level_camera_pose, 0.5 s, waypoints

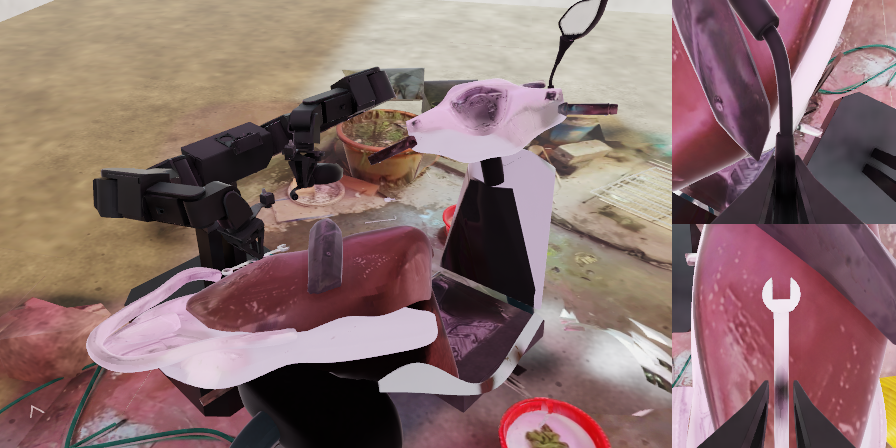R -182 831 1096, 35 93 7, 69 -20 -70, 19. L -91 830 1407, -4 89 -46, -94 12 30, 14. Base. Camera 1757, 0 56 83, 100 0 0
R455708524535593507569480430019 L477708602496589454406512530014 B500500500

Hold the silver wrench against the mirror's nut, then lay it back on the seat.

R454717522534594508568481430000 L481720626495589456406511533000
